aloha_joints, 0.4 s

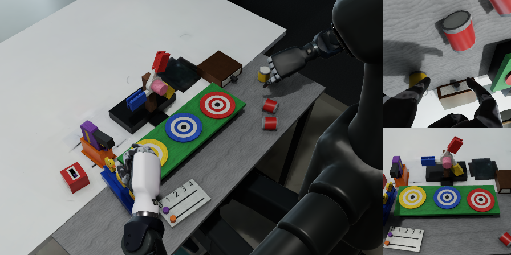R joints -52 -75 79 0 -55 -18 -32, 408 -284 76, 49 13 -86, 12 97 21, 51, tips 12 89 171, 12 155 187, -2 93 119, -22 96 123, -41 100 123. L joints -11 66 -17 -23 90 3 23, 430 284 223, 88 -8 -48, 15 -90 41, 50, tips 31 97 166, 32 168 174, 30 105 106, 50 108 102, 68 113 99. Camera -67 579 1036, 43 -45 -78, -72 -70 0
[-0.192, 1.148, -0.295, -0.397, 1.579, 0.056, 0.399, 0.52, 0.031, 0.097, 0.166, 0.032, 0.168, 0.174, 0.030, 0.105, 0.106, 0.050, 0.108, 0.102, 0.068, 0.113, 0.099, -0.899, -1.309, 1.371, -0.008, -0.956, -0.316, -0.551, 0.54, 0.012, 0.089, 0.171, 0.012, 0.155, 0.187, -0.002, 0.093, 0.119, -0.022, 0.096, 0.123, -0.041, 0.100, 0.123]

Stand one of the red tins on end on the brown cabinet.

[-0.192, 1.148, -0.295, -0.397, 1.579, 0.056, 0.399, 0.59, 0.031, 0.098, 0.166, 0.032, 0.168, 0.174, 0.030, 0.105, 0.106, 0.050, 0.108, 0.102, 0.068, 0.113, 0.099, -0.888, -1.302, 1.484, -0.037, -1.252, -0.120, -0.744, 0.61, 0.012, 0.090, 0.170, 0.012, 0.155, 0.187, -0.002, 0.093, 0.119, -0.022, 0.096, 0.123, -0.041, 0.100, 0.123]
